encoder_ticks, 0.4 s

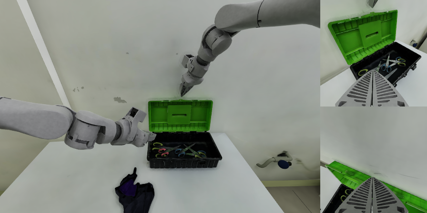R joints 75 -26 -128 -71 135 -52 -11, 712 -98 317, 48 22 -85, 42 -91 1, 0. L joints -81 67 154 -143 -99 8 29, 503 56 198, 60 -47 -65, -62 -79 0, 0. Base. Camera 46 26 626, 86 0 -50, -1 -100 -1
2907,1747,597,1245,3584,1461,1923,0,1131,2807,3797,425,923,2140,2373,0,0,0,2048

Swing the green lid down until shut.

2889,1740,596,1229,3588,1486,1915,0,1131,2807,3797,425,924,2140,2373,0,0,0,2048
